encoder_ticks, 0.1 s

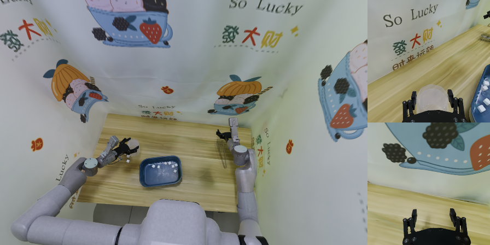R joints 15 15 -7 -103 21 61 -2, 563 -228 142, 79 14 -60, 17 -99 -1, 70. L joints -84 87 120 -98 -72 -11 -22, 456 313 131, 69 -58 -44, -65 -76 -1, 68. Camera 74 -11 1181, 46 3 -89, 6 -100 0
2213,2223,1971,880,2287,2746,2027,70,1090,3037,3415,931,1227,1918,1802,68

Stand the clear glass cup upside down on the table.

2213,2223,1971,880,2287,2746,2027,70,1126,3076,3448,920,1231,1793,1798,28
